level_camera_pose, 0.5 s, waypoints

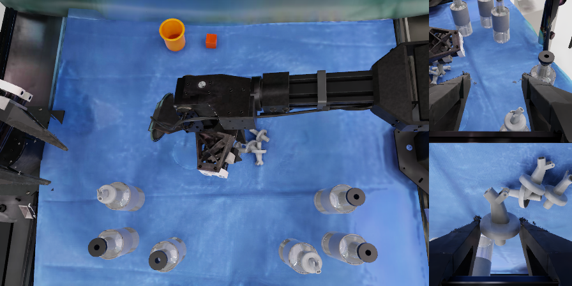R 25 586 131, 37 91 -17, 25 8 97, 30. L -230 382 69, 88 33 -33, -37 6 -93, 42. Camera 680, -3 97 24, 100 4 0
R506647283537591483525508597030 L442595267588533467463506407042

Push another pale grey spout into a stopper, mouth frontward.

R498634272486599490512511599000 L442596267588533467463506407043
